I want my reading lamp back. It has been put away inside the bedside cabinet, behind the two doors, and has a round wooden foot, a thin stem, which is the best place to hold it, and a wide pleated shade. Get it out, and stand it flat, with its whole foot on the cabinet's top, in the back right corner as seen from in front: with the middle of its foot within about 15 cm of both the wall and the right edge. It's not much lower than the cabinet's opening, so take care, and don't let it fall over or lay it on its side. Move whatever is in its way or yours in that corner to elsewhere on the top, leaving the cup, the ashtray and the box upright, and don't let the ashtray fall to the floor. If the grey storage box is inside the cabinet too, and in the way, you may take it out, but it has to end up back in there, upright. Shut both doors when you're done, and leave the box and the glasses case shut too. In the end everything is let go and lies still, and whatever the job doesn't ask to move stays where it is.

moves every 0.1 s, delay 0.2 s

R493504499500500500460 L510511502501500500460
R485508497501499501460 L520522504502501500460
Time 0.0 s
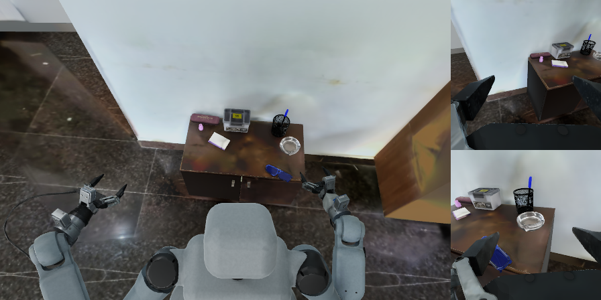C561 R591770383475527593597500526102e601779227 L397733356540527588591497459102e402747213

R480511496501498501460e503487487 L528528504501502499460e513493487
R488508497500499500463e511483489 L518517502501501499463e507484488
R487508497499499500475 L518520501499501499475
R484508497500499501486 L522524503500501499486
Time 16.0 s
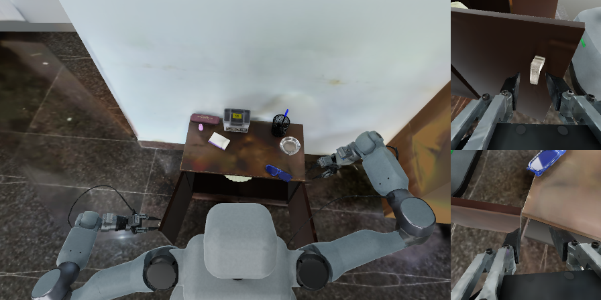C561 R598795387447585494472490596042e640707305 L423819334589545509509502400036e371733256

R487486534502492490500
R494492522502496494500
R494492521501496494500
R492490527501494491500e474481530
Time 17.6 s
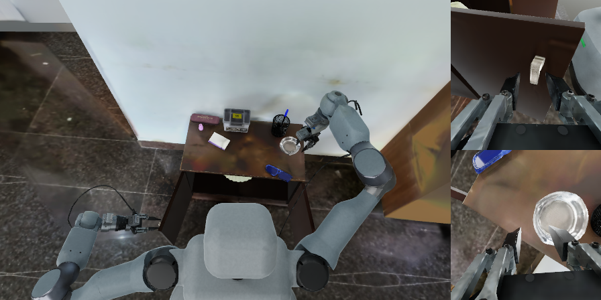C561 R587786416478597489449498586042e613689337 L423819334589545509509502400036e371733256

R500498504
R502500501
hold
hold
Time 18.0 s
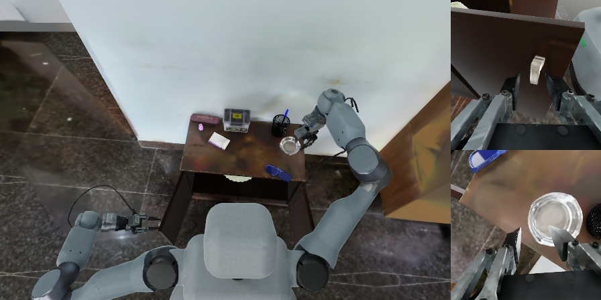C561 R586785418479597489448498585042e609686339 L423819334589545509509502400036e371733256

R497513497
R495525494
R497522492
R498518494
R497517498
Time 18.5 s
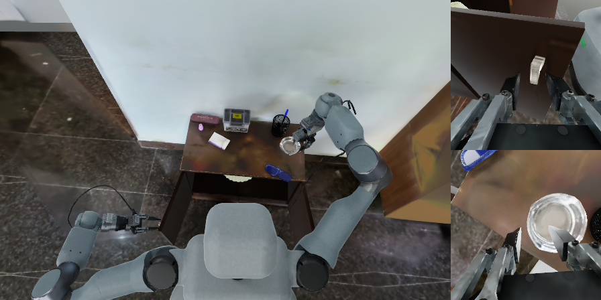C561 R584791417479597490448498585042e609687340 L423819334589545509509502400036e371733256

R499513497500500500460
R501505498500500500460
R501500500500500500470
R501500500500500500489
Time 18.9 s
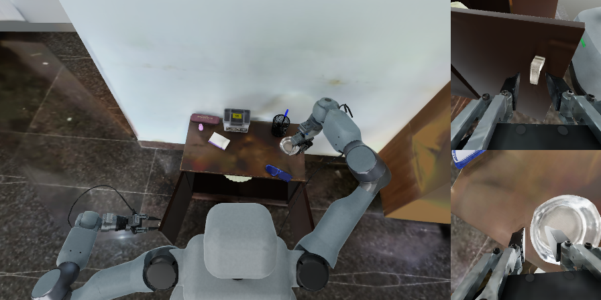C561 R583796416479597490447498585022e609689340 L423819334589545509509502400036e371733256

R501501500500500500489
R501501500500500500489
R501484499
R501467499
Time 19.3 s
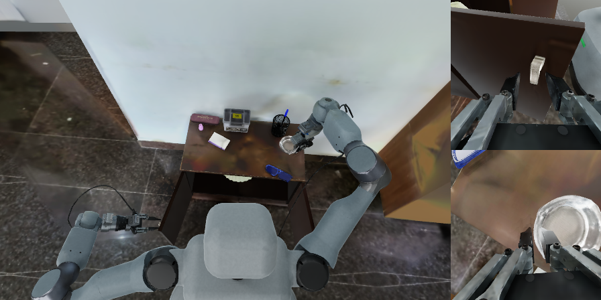C561 R583796416479597490447497585012e610688340 L423819334589545509509502400036e371733256

R500473502e496486495
R498489504e496492499
hold
hold
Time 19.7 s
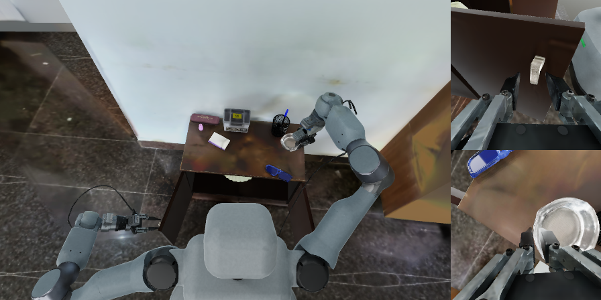C561 R583788416479597490448497585010e609685338 L423819334589545509509502400036e371733256

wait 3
R486499495
R472500488500499500491
R465501484500497500491
R464502489500497500491
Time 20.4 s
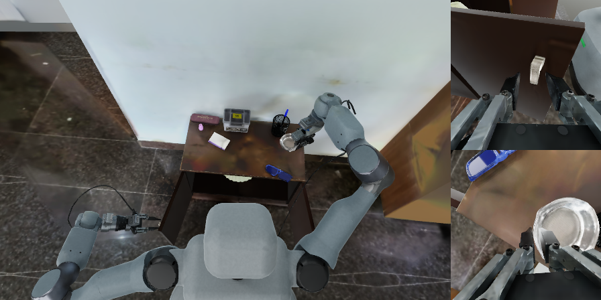C561 R580788415479597490448497585010e608684338 L423819334589545509509502400036e371733256

R463501496
R461500500e479492510
R476500500e485493506
R480501500500498499491
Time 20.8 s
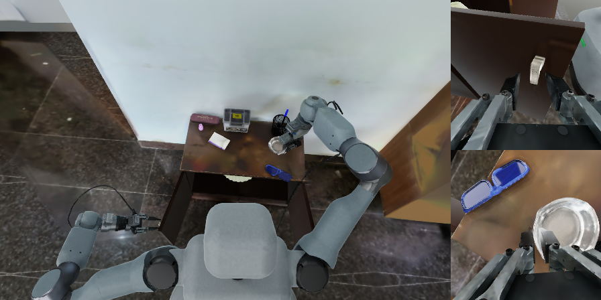C561 R566788412479597490446497584010e605680339 L423819334589545509509502400036e371733256

R474502502
R461501502
R476501501
R479502501500499500491
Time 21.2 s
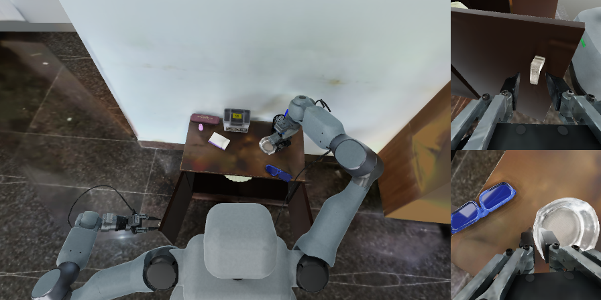C561 R555789412479597490445497583010e598679342 L423819334589545509509502400036e371733256

R476504502
R470503502
R478502502500499500491
R486501502
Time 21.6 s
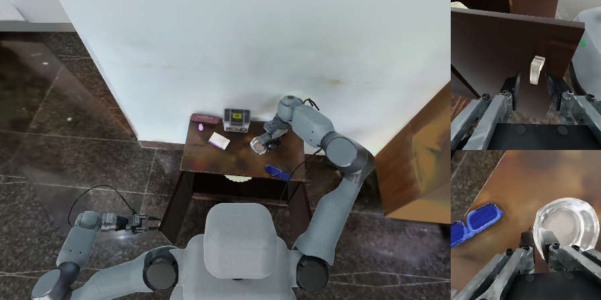C561 R545790413480597489444497583010e593679345 L423819334589545509509502400036e371733256

R490504501
R494508501
R495509500
R496506500
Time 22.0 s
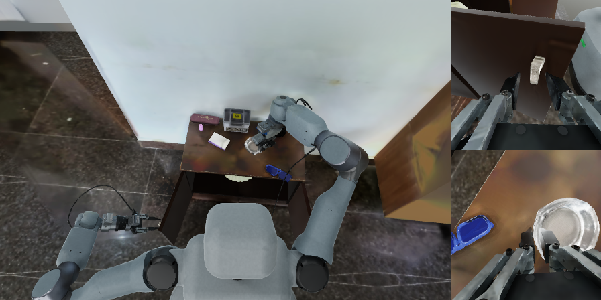C561 R539791414480597489443497582010e589679347 L423819334589545509509502400036e371733256

R499505500
R501507500
R502508500
R502508500
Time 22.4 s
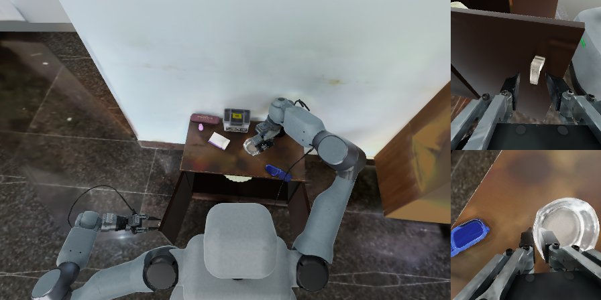C561 R538794414479597489444497582010e589681348 L423819334589545509509502400036e371733256

R503507499499500500533
R503506497499499499533
R503504498499500499527
R502501499500500499509
